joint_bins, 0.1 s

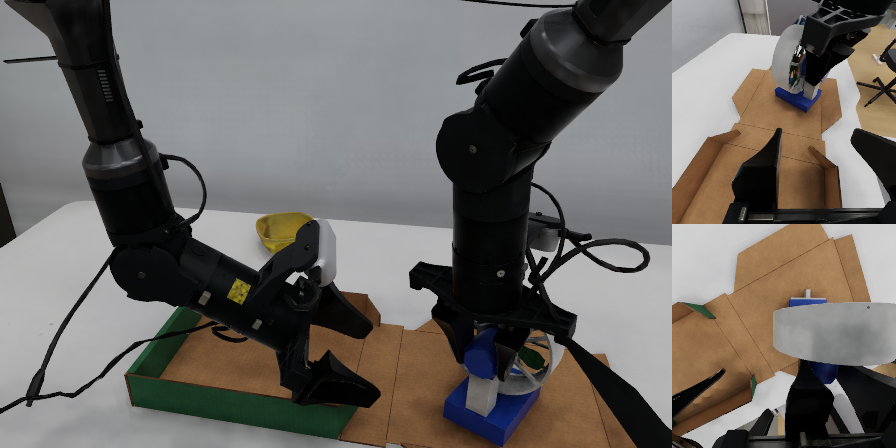R joints 38 106 -52 -16 37 80, 254 -129 95, 13 -10 -99, -46 -89 3, 34. L joints -34 123 -37 46 -51 -4, 245 -14 80, 18 -82 -54, -98 -21 0, 90. Camera -167 -73 435, 88 18 -45, 20 -98 0

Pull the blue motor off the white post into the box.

124 124 135 132 121 99 0 128 128 128 128 128 128 231
